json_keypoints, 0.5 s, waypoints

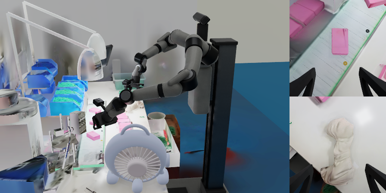R 354 -227 75, 16 20 -97, 73 -68 -2, 78. L 552 253 98, 40 -51 -76, -80 -60 -2, 64. Camera 479 1801 815, -9 -93 -34, -100 10 0
{"right": {"points": [334.7, -251.6, 190.7, 318.2, -193.8, 75.7, 390.2, -260.9, 73.8]}, "left": {"points": [503.8, 314.3, 189.0, 518.1, 227.7, 97.1, 585.2, 277.8, 98.4]}}

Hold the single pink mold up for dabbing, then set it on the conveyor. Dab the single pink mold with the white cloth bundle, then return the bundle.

{"right": {"points": [337.3, -251.7, 195.8, 322.1, -193.8, 80.4, 395.1, -262.3, 79.8]}, "left": {"points": [502.6, 311.2, 186.4, 515.8, 224.1, 94.6, 583.4, 274.6, 95.2]}}
